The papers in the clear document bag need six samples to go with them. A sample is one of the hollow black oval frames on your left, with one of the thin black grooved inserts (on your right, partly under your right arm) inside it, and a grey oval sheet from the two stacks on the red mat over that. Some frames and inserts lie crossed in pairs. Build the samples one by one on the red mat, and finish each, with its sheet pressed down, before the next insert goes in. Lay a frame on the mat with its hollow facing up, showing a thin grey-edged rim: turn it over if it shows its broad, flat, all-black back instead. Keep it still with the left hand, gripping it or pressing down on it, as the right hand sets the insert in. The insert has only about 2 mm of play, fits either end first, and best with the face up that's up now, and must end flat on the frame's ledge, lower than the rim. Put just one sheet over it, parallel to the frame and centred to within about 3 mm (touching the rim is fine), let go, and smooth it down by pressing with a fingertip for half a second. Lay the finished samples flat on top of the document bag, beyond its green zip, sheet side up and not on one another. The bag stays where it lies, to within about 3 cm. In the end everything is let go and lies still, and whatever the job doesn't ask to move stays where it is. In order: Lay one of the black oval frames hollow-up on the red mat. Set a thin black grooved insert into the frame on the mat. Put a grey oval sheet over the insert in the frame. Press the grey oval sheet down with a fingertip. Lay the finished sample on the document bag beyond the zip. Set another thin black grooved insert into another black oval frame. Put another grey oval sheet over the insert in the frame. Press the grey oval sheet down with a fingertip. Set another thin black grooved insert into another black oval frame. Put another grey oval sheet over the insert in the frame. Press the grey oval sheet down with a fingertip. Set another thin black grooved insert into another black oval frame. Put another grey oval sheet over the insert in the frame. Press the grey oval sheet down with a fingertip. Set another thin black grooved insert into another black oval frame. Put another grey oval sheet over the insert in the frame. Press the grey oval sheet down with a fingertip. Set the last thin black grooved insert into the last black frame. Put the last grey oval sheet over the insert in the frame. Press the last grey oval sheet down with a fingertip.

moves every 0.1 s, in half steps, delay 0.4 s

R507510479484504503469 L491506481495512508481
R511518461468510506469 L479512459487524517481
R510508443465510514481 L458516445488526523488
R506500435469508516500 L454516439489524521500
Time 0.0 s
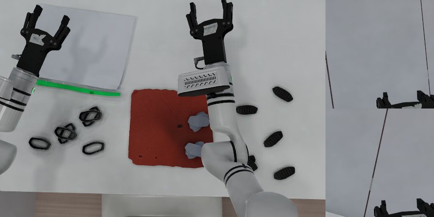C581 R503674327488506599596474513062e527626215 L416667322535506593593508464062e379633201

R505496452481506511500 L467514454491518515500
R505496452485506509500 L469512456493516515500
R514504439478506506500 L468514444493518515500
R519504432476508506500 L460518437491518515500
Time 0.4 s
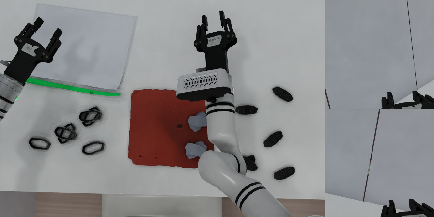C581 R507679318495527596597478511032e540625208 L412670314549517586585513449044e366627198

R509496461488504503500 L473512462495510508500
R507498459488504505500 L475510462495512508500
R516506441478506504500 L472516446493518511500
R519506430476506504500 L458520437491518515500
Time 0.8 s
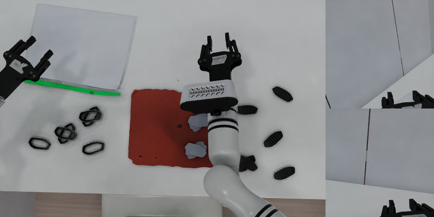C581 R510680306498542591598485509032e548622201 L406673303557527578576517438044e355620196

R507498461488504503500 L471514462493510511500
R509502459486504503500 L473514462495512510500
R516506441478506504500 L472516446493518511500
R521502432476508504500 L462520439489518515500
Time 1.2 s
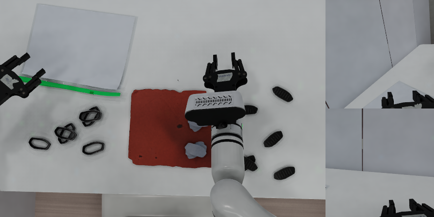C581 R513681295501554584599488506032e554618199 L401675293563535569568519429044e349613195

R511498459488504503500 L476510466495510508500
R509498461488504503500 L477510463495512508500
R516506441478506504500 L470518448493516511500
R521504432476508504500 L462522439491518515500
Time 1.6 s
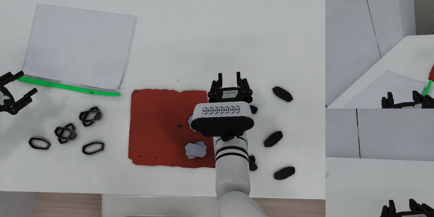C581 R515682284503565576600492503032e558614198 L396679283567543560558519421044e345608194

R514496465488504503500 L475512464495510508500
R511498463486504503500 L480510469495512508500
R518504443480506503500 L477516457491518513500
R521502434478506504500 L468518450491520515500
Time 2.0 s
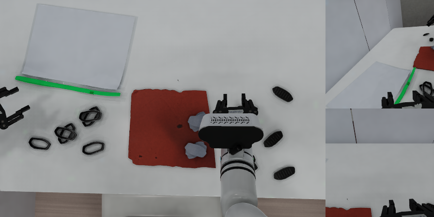C581 R518684273504575566600495500032e562609197 L390682273569551551549519415044e342604194

R521502432476508504500 L473514460491518513500
R521502434476508504500 L478514465491518513500
R520500438478508504500 L482512471491520515500
R520502442476508504500 L482512473491522515500
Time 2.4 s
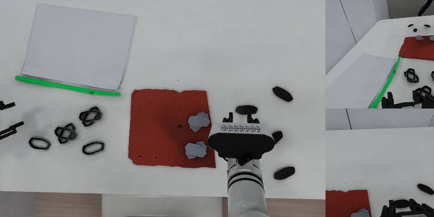C581 R521685262504583555600497497032e566604197 L386685264570559540538517409044e341600196

R517502451476508504500 L487508481491522515500
R516498467480506503500 L489508485491518513500
R511498487490502501500 L494502494496510506500
R511500491486506501500 L493504492495512508500
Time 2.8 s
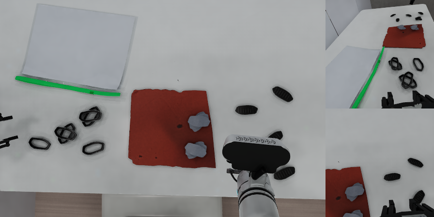C581 R525686247504592538600500491032e569596196 L381688257569568526523514404044e340597200

R507502481478508504500 L493506488491518513500
R513500491482508501500 L493504492493518513500
R510498499492504501500 L496502498496510506500
R506500498486506501500 L496504494493514509500
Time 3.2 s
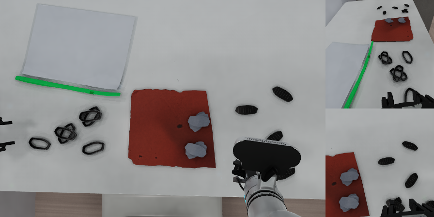C581 R527687239503597524599501487032e571590198 L379690253566574514511510401044e341595206

R503502490474508504500 L493508490489520515500
R510500501480508503500 L498504496493518513500
R514500503494506500500 L500506496498510504500
R510504495 L497512492
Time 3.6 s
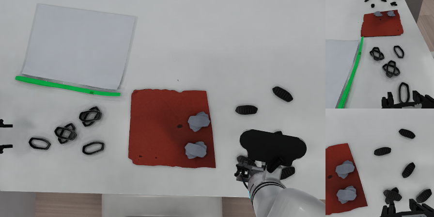C581 R528687235501599511598501483032e571586202 L378691251561579504500505400044e343593211

R503504492 L497512492
R502502494 L498506494
L500502496
hold
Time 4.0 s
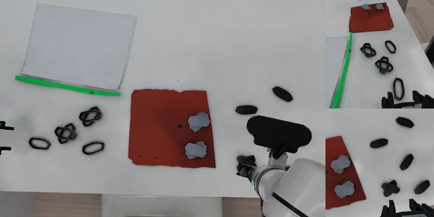C581 R529688234500600500598500479032e570584206 L377692250556583495490501401044e346592216

hold
hold
hold
hold
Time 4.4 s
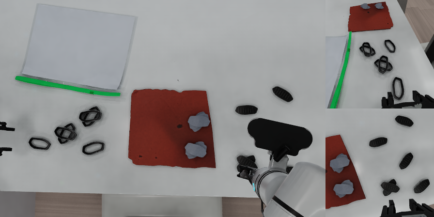C581 R529688233499600500598501479032e570584205 L377693250556583495490501401044e346594216

hold
R511514515500516500500 L496518496
R522526529500534500500 L494538494
R531538540498540500500 L495540490
R531540544498536500500 L497534492
R525530536500526500500 L500520498
R518526531502524500500 L502512500
R516526529500526500500 L502508502
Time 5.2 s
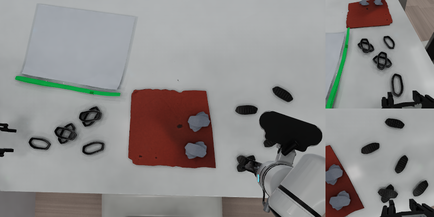C581 R533692236500600500593500464032e569587205 L376698249556583495490501401044e348597216

R516524527500524500500 L504508502
R509514519500516502500 L504504502
R507512514500516502500
R507514516502520500500 L502498504
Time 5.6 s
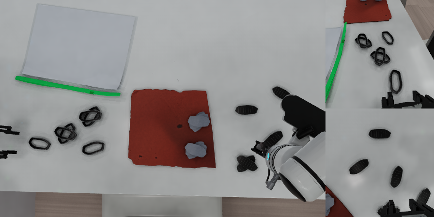C581 R538698243500600500584500446032e568591206 L375702247556583495490500400044e352602218

R505514514500518500500 L504498504
R505510512500514500500 L504498504
R505508510500514500500
R503510510500506500500
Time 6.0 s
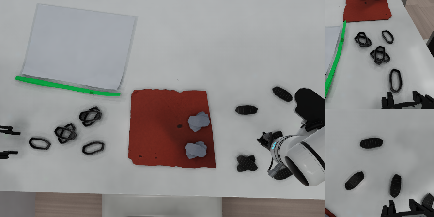C581 R540702246500600500576500435032e566594207 L375703247556583495490500400044e353604218

R503512510
R501510508
R500504504
hold
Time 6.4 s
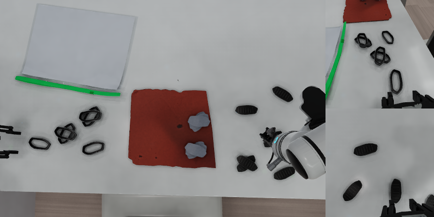C581 R542704248500600499570499428032e565596208 L375703248556583495490500401044e353604219

hold
hold
R507510510 L516510499
R513518513 L528520498
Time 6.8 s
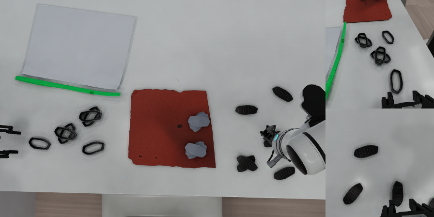C581 R542705249500600500569500428032e564597209 L375703248556583495490500401044e353604219

R513520513 L528520494
R507512508 L512512493
R504510506 L508512493
R504512506 L506516496
R504514506 L510516493
R502512504 L508514495
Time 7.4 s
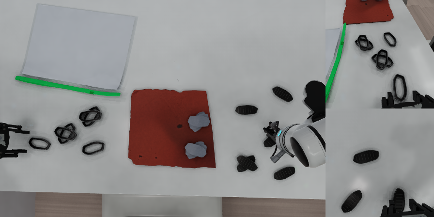C581 R544708251501600500570499428032e563599209 L380706248556582495490501401044e353604218

R500508502 L506510496
R500510502 L502512496
R500514502 L500516496
R498510500 L500512496
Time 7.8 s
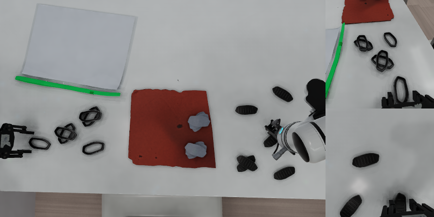C581 R546711253501600500570499428032e562600210 L382708248556583495490501401044e353605218

R498504500 L502506498
R498502500 L500504500
hold
hold
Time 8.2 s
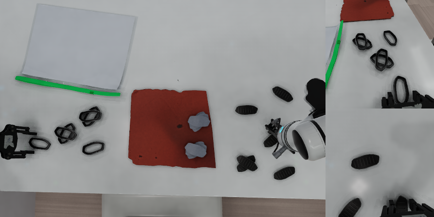C581 R546713253500600500570500428032e561602210 L383710247556583495490501401044e355607218

hold
hold
hold
hold
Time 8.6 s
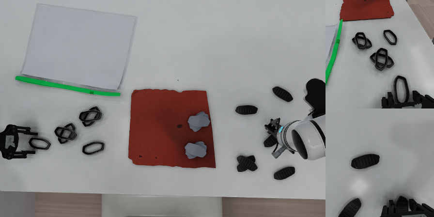C581 R546713253500600500570500428032e561602211 L383711247556583495490500400044e356608218

L500500498498500502477
L500500498498500502477
R500500500500502502484 L496500500500500500486
R500500500500502502484 L496500500500498500492
R502500500500502500490 L502500500500498500492
R500498502500500500495 L500500500500500500492
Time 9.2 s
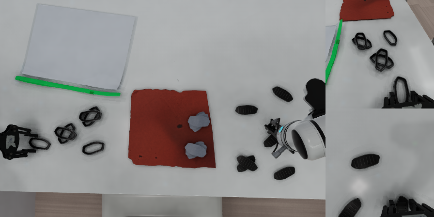C581 R546713253500600500570500428032e561602211 L384711247556583494490500401033e356607218

R500498502500500500495
R500500502500500500495
R500500500500500500505 L502490500
L502480500
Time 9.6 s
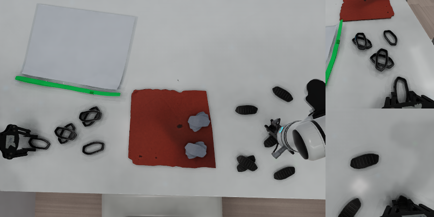C581 R546713253500600500569500428021e561602210 L383711247556583494490500400030e355607218

R500490500 L512470501500492500490
R500482500 L526466502500484502490
R490474505 L548470503502486500490
R478470508500504500500 L560478502502488500490
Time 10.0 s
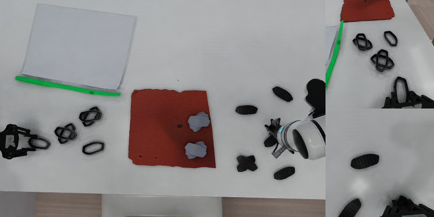C581 R546713253500600500569500428021e561602210 L384710247556583494490500400030e354606217

R479476510 L548486501500490500490
R473482512 L550490503500492500490
R463486515500502500500 L559494506500490500490
R451486517 L573492509502492498490
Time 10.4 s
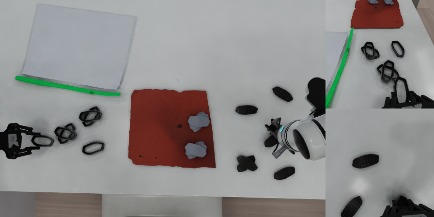C581 R545710253500600499568500427021e562600211 L391704249556583501501500400030e346597213

R469490510 L544494505
R463492513502500500500 L546496505500496500490
R451492517 L557500510500490502490
R433490523500500502500 L575496511502492500490
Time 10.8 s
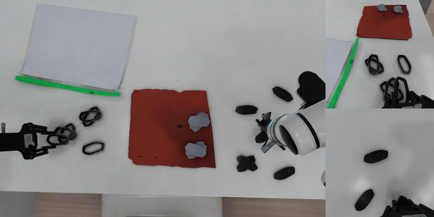C581 R538706256500600499566500425021e560599214 L403702250556583505510499401030e345594213

R461496513 L550498505
R469498510 L548500505502496500490
R463496513500504498500 L559504510500490500490
R447496518 L579500509502492500490
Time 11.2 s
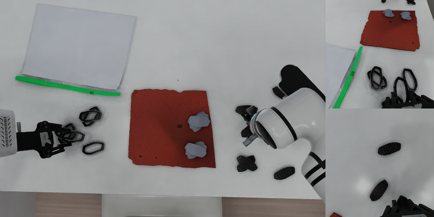C581 R529704259499600500565501424021e557600218 L414702251555583509517499401030e347592217

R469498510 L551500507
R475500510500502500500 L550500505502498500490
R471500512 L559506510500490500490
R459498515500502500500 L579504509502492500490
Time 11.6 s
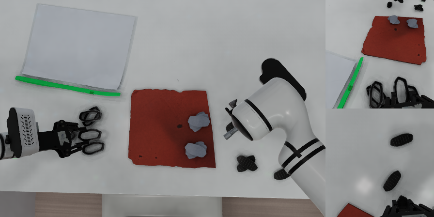C581 R521703262499600500564501423020e552601223 L425702253554583513524499403030e352591224

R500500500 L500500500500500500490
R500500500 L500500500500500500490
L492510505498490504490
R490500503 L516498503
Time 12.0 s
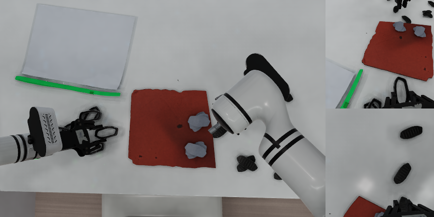C581 R514702264499600500563500422016e548603226 L437703254553583517531499405030e361590233

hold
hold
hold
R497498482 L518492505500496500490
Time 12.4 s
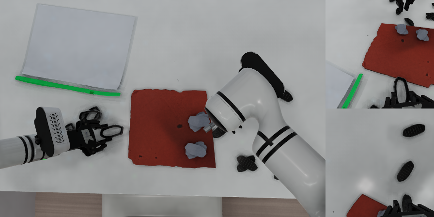C581 R513702265500600500563500422016e546603227 L438703255552583518532500405030e365589236

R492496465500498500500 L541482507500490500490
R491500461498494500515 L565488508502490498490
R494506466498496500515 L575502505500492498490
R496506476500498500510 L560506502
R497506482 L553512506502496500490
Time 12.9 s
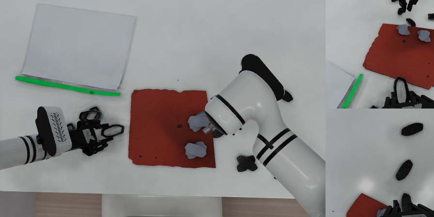C581 R512702263499600500562501422016e547603226 L440702255551584519536499407030e368588238

R499506488 L543518507502492502490
R499506490 L542516501500494500490
R498504494 L532518502500494500490
R498502496 L522518504502492500490
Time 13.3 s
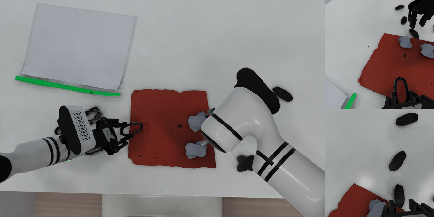C581 R511703257499600500563500423031e549604224 L453702257551583522542499409030e381588244

L516516501502494500490
L512514501500496500490
L508514501
L504514502
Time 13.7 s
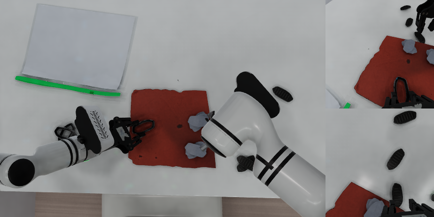C581 R511703256499600500564500423031e549605223 L459706258549583526547499412030e390591244

L502514498
L502510498
L502508498
L500506496500500500514
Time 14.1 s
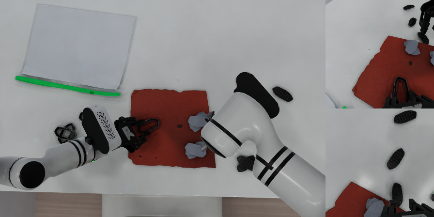C581 R511703255499600500564500423031e549605223 L462708258548583527549500413030e393594244

L498506496498500500506
L498504494501500492500
L500502496509500485500
L492504501509496483500
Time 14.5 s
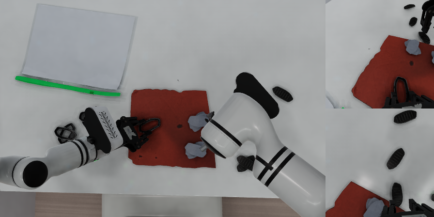C581 R510703255499600500564500423031e549605223 L462710259549583528549500413031e393596243

L494504502509496481500
L490504503505496490486
L488508499498496498486
L496504500500500500491
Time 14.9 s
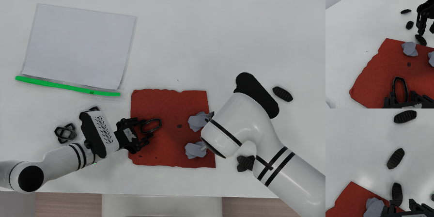C581 R510704255499600500564500423031e549605223 L463710258555578530548500412036e386602240

L498504500500500500492
L498504500500500500492
L498504500500500500492
hold
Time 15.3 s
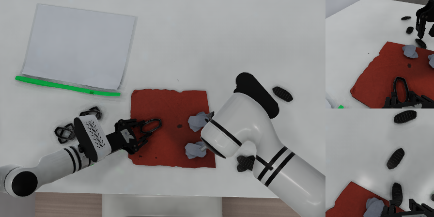C581 R510704255499600500564500423031e549605223 L462710258559573533549500413030e378608234

hold
L498502498
hold
hold
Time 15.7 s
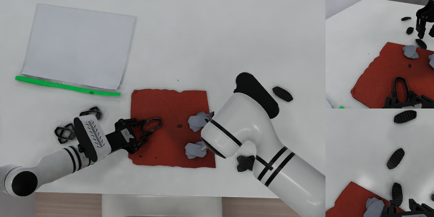C581 R510704255499600500564500423031e549605223 L463710258560573534549500413030e378609234

hold
R509516507500494498500
R515532517500488498500
R517536517500492500500
R513534513500496500500
R508530503
R504524500
R502514500
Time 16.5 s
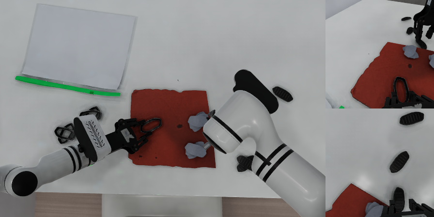C581 R512707257500600500568500427031e548606223 L463710258560573534549500413030e378609233

R502508500
hold
hold
R502502500500500500484
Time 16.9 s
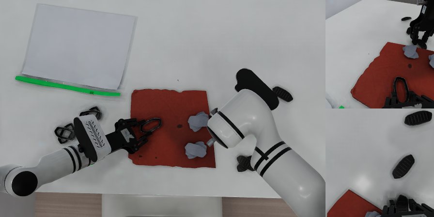C581 R513713258500600500569500428031e546608223 L463710258560573534549500413030e378609233

R502502500500500500484
R502500500500500500490
R502500500500500500495
R500492500500500500495
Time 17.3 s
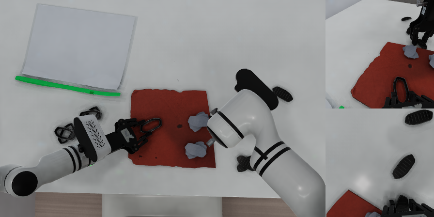C581 R513713258500600500569500428028e546609223 L463710258560573534549500413030e378609233

R500482500500500500495
R486466503500504500505
R470456506500510500500
R447462510500510502500
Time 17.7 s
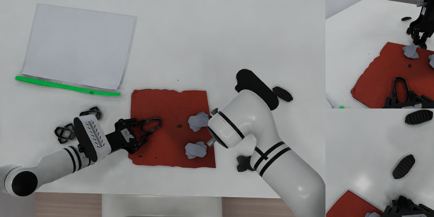C581 R513713258500600500569500428021e546608223 L463710258560573534549500413030e378609233

R435470511500510502500
R444480508500506502500
R444486508502504500500
R436488508502508500500
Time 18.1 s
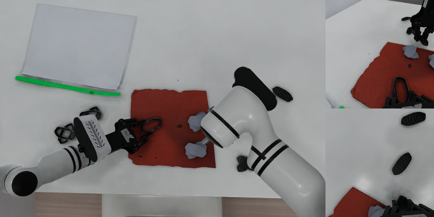C581 R510707259501600500565499424021e546607225 L463710258560573534549500413030e378609233

R420488508500508502500
R454492507
R454496505500504500500
R442498506500510500500
